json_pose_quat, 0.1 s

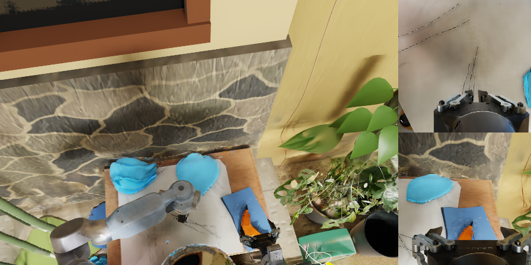R 295 -222 108, 80 10 -59, 13 -99 1, 103. L 356 34 32, 0 0 -100, 93 -37 0, 12. Camera 22 -5 1384, 47 -3 -88, -9 -100 -1
{"right": {"position": [0.295, -0.222, 0.108], "rotation": [0.026, -0.890, -0.060, -0.451], "gripper": 0.103}, "left": {"position": [0.356, 0.034, 0.032], "rotation": [0.002, 0.827, 0.562, 0.001], "gripper": 0.012}}

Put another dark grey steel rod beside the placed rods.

{"left": {"position": [0.357, 0.034, 0.029], "rotation": [0.003, 0.827, 0.563, 0.001]}}
